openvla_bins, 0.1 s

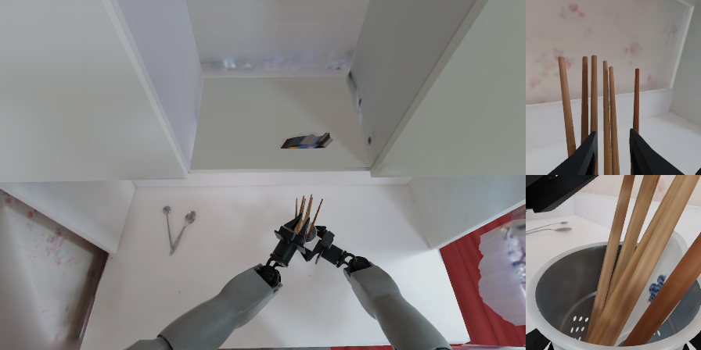R 137 214 918, -82 -43 38, 57 -69 45, 76. L 130 140 826, 55 -76 34, 82 40 -42, 26. Base. Camera 943, 0 -54 -84

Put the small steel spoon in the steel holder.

128 128 128 128 128 128 178 129 129 125 128 129 128 75 128 128 128
